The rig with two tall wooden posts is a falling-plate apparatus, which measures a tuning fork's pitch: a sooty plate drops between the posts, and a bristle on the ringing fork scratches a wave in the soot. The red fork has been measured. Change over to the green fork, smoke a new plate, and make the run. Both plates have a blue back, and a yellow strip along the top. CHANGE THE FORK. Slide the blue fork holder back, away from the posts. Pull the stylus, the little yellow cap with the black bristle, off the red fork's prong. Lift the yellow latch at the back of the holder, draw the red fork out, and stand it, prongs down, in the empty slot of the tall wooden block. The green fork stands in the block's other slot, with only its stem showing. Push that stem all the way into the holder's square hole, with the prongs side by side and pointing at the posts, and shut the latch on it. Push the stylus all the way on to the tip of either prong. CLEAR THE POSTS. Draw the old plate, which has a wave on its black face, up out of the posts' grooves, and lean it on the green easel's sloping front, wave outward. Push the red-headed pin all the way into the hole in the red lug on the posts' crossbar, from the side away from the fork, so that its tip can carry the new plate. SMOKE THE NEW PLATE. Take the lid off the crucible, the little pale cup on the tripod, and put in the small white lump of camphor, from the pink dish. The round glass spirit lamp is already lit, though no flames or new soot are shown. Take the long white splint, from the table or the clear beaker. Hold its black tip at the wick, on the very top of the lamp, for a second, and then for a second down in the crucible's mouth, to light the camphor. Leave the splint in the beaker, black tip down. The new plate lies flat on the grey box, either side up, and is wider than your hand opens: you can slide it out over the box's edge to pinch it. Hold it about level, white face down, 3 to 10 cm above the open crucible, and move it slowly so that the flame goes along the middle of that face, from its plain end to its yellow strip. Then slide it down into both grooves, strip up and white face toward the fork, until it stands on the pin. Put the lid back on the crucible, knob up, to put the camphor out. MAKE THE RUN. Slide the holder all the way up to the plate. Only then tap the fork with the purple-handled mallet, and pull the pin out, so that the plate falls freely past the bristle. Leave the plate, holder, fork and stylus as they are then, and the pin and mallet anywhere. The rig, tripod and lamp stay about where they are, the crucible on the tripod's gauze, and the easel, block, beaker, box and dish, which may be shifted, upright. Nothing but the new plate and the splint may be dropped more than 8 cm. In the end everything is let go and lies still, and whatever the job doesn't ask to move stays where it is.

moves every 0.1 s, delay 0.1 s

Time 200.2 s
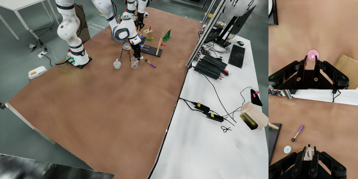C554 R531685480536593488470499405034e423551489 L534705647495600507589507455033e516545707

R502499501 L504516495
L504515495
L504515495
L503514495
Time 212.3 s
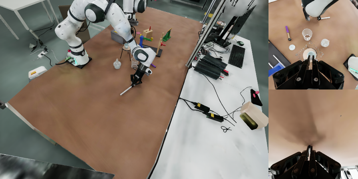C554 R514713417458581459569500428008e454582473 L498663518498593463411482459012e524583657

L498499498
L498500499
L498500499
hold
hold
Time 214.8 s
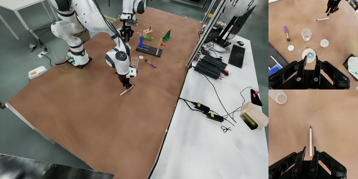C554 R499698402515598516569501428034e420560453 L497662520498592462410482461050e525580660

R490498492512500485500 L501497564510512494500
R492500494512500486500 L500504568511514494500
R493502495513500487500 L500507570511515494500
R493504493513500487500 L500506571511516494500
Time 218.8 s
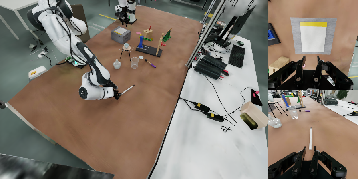C554 R489703392551570549569500428034e401574429 L490679622507599515416498554050e502544708

L506497508
L504496503
L501497500
hold
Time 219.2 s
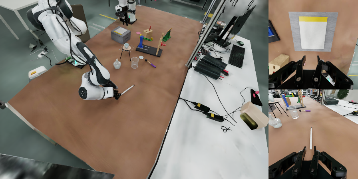C554 R488703392551570549569500428034e401574429 L491678623510598515416500554050e500544710

hold
L499501499
L499502499
L499502499
L499501499
L499501499
L499501499
L499501499
L499501499
R507507506 L499501499
R512513511 L499501499
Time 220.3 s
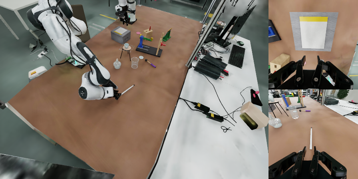C554 R489703393551570550570501428034e401574429 L491678623510598515416501554050e499544711

R516517514 L499501499
R517517511 L499501499
R517517508 L499501499
R516516505 L499501498
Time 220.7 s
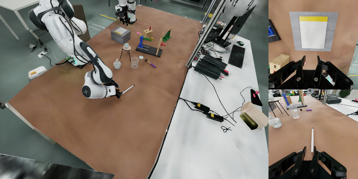C554 R491706398549571550571501430034e403574429 L491678624510598515416500554050e499544711

R515516502501503498500 L499500498
R514515501501503498500 L500499497
R515514501501503498500 L500499497
R515512500501503498500 L500499498
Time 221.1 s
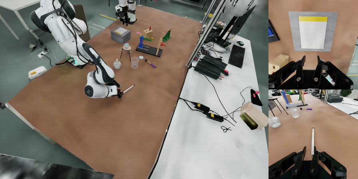C554 R492709399548572550571501430034e404575429 L491679623509598516416499554050e500544710

R515512500501503498500
R515512500501503497500
R514510499501503497500
R513509497501503497500
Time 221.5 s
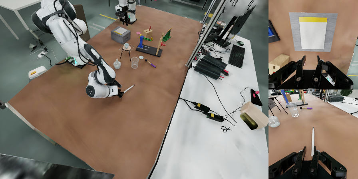C554 R493711401548572551572502430034e405576428 L491678623509598516416499554050e500544710

R512507496501504497500
R512506496500504497500
R512505496500503497500
R512505497501503497500
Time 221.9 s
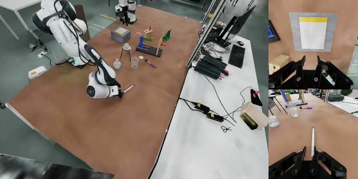C554 R494711401548572550571501429034e405577428 L491678623509598515416499554050e500544710

R511505498501503497500
R508504497501502498500
R505502496
R503499496
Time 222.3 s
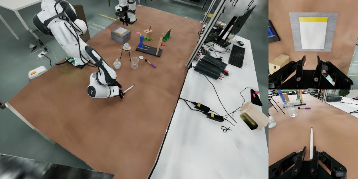C554 R496713400550571549569501428034e406578427 L491678623509598515416499554050e500544710

R501499497
hold
hold
R498499501
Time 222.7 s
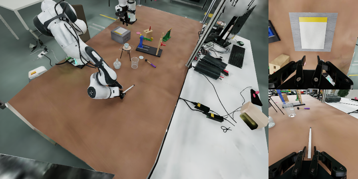C554 R497713400551571549569501428034e406579426 L491678623509598515416500554050e500544710

R498499501
R498499501
R498499502
R499499502
R499499502
R499499502
R499499502
hold
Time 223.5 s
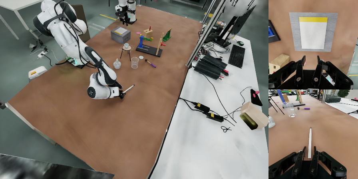C554 R496713400551571549569500428034e406579426 L491678623509598515416500554050e500544710

hold
hold
R499499500500500500466
R499500500500500500466
R499500500500500500466
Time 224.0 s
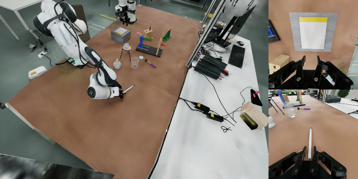C554 R496712400551570550569500428019e405579426 L491678623509598515416500554050e500544710

R499500501500500500481
R499500501500500500490
R499500501500500500490
R499500501500500500490
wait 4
R500485500
R500470500
R495456510495497502490
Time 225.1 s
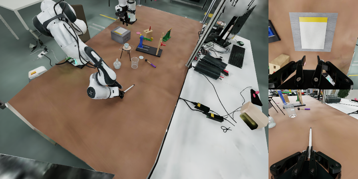C554 R497711400551570550570500428010e405577428 L491678623509598515416500554050e500544710

R489446519491495504490
R481440535485491508490
R474439548480489510490
R469440554477487512490
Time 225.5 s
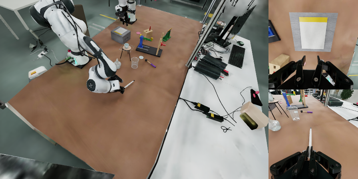C554 R496696407547574548575495434010e404565439 L491678623509598515416500554050e500544710

R465442554475486514490
R464444552474485514490
R465444549474485514490
R466443548475485514490
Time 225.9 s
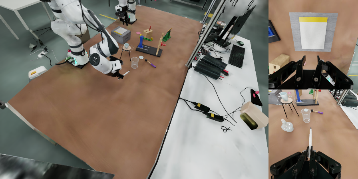C554 R488679426530589536587491452010e402548471 L491678623509598515416500554050e500544710

R467441548476485515490
R468439547477485515490
R470438546477486515490
R472444544479487513490
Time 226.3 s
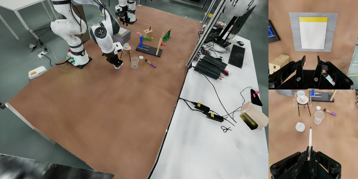C554 R480664441511597522595496470010e397545501 L491678623509598515416500554050e500544710

R474452542481489511490
R480469531486493507490
R486483519491498504490
R492493509494500502490
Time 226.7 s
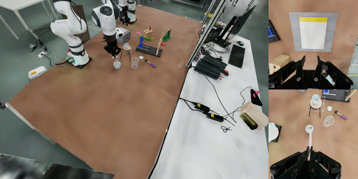C554 R474657452502599512598500479010e391547519 L491678623509598515416500554050e500544710

R496497505497501500490
R500497505
R502496506498501499490
R504495508497501498490
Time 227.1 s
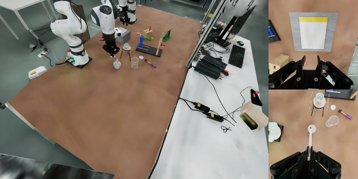C554 R471659453500599512598503479010e389548523 L491679623509598515416500554050e500544710

R506493506497501498490
R507491504497502497490
R508490502496502497490
R509489501496502497490
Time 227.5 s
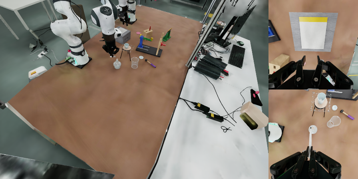C554 R470660454499599512598503480010e389549523 L491679623509598515416500554050e500544710

R509489501496502497490
R509489501496502497490
R507489501497501497490
R504491501498501498490
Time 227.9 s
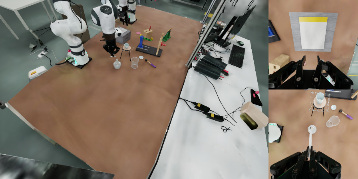C554 R472659455501600510598501479010e388549524 L491679623509598515416500554050e500544710

R502494499
R500498499
hold
R499503500
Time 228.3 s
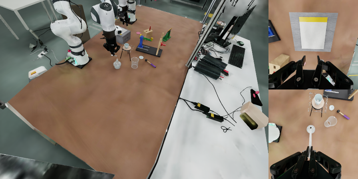C554 R473657454502600508598499478010e386549525 L491679623509598515416500554050e500544710

R499503500
R500502500
hold
hold
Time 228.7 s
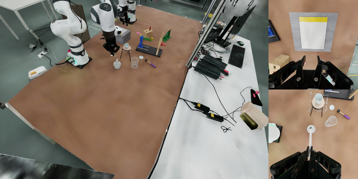C554 R472657455502600508597500478010e386549525 L491679623509598515416500554050e500544710

hold
R499507500
R497513499501500499490
R498516499
R500517499
R503516501
R505515502502498498490
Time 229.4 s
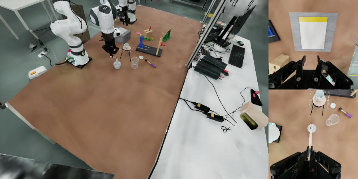C554 R470661453502600508597500476010e387549524 L491679623509598515416500554050e500544710

R506512503502498498490
R506509503502498498490
R506506503
R506504503
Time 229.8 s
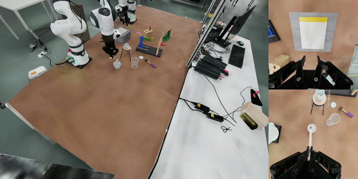C554 R470663454502600509597500476010e387548523 L491679623509598515416500554050e500544710

R506504503
R506503503
R505503502
R503503502
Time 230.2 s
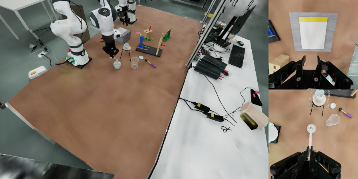C554 R471663454503599509597499477010e387548522 L491679623509598515416500554050e500544710

R502502501
hold
hold
hold
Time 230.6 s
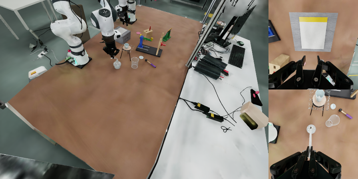C554 R472664454503599510598499478010e388548522 L491679623509598515416500554050e500544710

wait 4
R500484500
R501470501
R507465513498500501490
R511463524496500502490
R512467533494501502490
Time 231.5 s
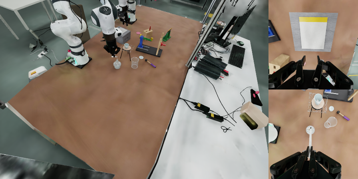C554 R475658457505599511598498479010e386549523 L491679623509598515416500554050e500544710

R513471539492502503490
R512474540492502504490
R512476539492503504490
R507480527493503503490
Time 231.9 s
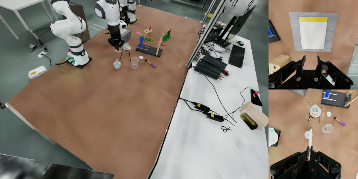C554 R482652470504600506598498480010e382551527 L491679623509598515416500554050e500544710

R507480526493503503490
R508480526493503503490
R510479529493503504490
R507481524493503504490
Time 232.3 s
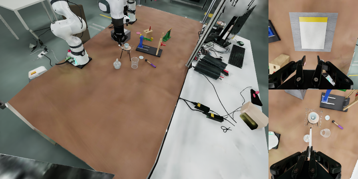C554 R488648480503600502598497480010e380552530 L491679623509598515416500554050e500544710

R505481521493503504490
R502483515493503504490
R501484512493503503490
R500485509493503503490
